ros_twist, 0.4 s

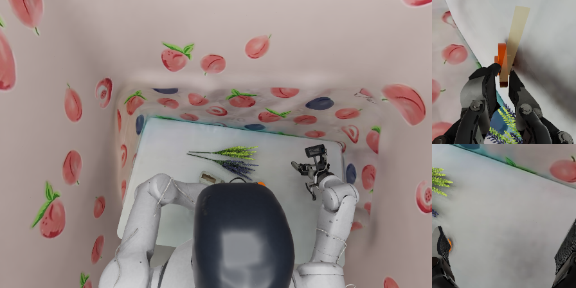R 459 -347 209, 78 22 -59, 27 -96 0, 121. L 371 -161 32, 35 -79 -50, -3 52 -85, 9. Camera 69 34 1273, 39 0 -92, 2 -100 1

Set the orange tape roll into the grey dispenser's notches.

right_twist: {linear: {x: 0.000, y: 0.000, z: 0.000}, angular: {x: 0.00, y: 0.00, z: 0.00}}
right_gripper: {position: 0.121}
left_twist: {linear: {x: -0.001, y: 0.013, z: 0.052}, angular: {x: 0.11, y: 0.14, z: 0.14}}
left_gripper: {position: 0.000}
